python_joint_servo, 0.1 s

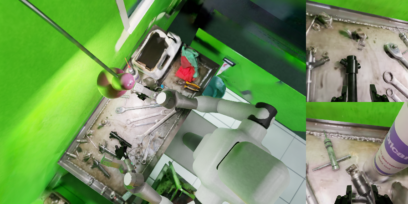R joints 19 4 -29 -94 42 61 -42, 532 -57 75, 66 11 -75, 15 -99 -1, 34. L joints 10 33 -5 -118 -73 57 27, 447 279 98, 68 -24 -69, -1 -94 33, 39. Camera 358 28 1212, 6 -7 -100, -82 -57 -1
right.servo_j([0.337, 0.065, -0.501, -1.639, 0.729, 1.071, -0.737])
right.gripper.move(0.034)
left.servo_j([0.177, 0.575, -0.090, -2.062, -1.270, 0.987, 0.467])
left.gripper.move(0.039)

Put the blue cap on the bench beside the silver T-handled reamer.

right.servo_j([0.245, 0.066, -0.475, -1.738, 0.785, 1.059, -0.887])
left.gripper.move(0.040)
